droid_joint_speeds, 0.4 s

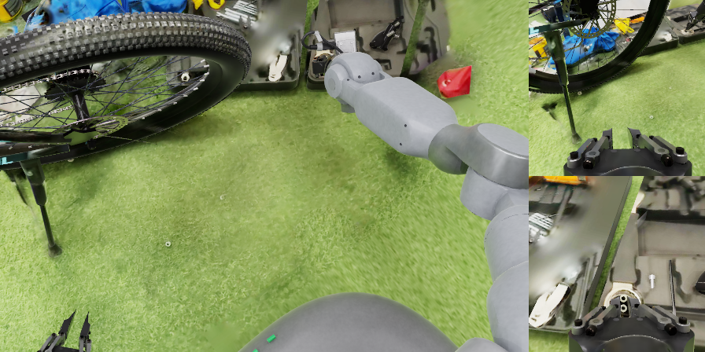R joints -25 58 -18 37 79 -20 22, 610 -490 60, 49 -27 -83, -47 -88 0, 10. L joints 78 -37 -14 -102 -22 11 20, 422 219 228, 60 -50 -62, -71 -69 -14, 20. Camera 159 18 1390, 23 -17 -96, -60 -80 0

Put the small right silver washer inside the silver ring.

[0.00, 0.00, 0.00, -0.01, 0.01, 0.00, -0.02, 0.74, 0.00, 0.00, 0.00, 0.00, 0.00, 0.00, 0.00, 0.77]
